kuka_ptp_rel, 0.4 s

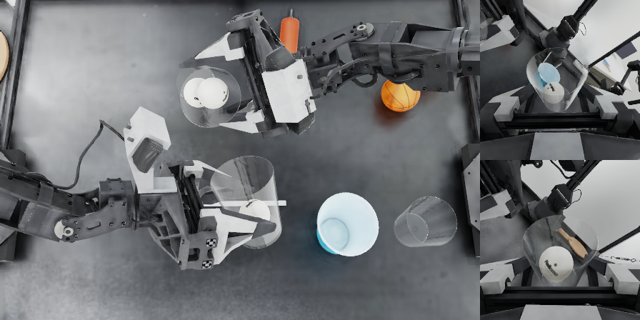R joints -20 4 25 -74 -24 20, 103 56 237, -8 93 -35, 72 30 63, 67. L joints -14 -5 38 -56 -23 7, -47 -14 231, 9 -94 -33, -73 -29 62, 67. Camera -156 -1 809, 28 1 -96, -1 -100 -1

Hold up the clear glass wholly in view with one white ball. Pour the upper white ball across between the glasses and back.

R: PTP_REL {A1 1.80, A2 -0.35, A3 3.16, A4 22.12, A5 0.03, A6 -31.31}
R: GRIP(65.8)
L: PTP_REL {A1 2.71, A2 -0.14, A3 2.94, A4 22.45, A5 -1.61, A6 -31.72}
L: GRIP(63.9)
